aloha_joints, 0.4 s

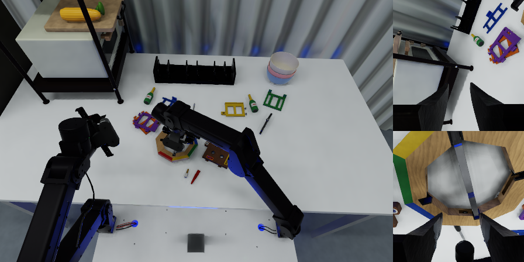R joints 53 141 130 -69 18 -106, 351 71 56, 36 -5 -93, 36 93 9, 49. L joints 0 34 43 -32 1 69, 262 304 253, 91 -3 -42, -41 -33 -85, 29. Camera -171 4 853, 56 1 -83, 2 -100 1
[0.005, 0.593, 0.746, -0.550, 0.014, 1.205, 0.33, 0.931, 2.466, 2.276, -1.207, 0.311, -1.852, 0.56]

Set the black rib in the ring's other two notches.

[0.005, 0.593, 0.746, -0.550, 0.014, 1.205, 0.33, 0.768, 2.290, 1.989, -1.006, 0.354, -1.236, 0.56]
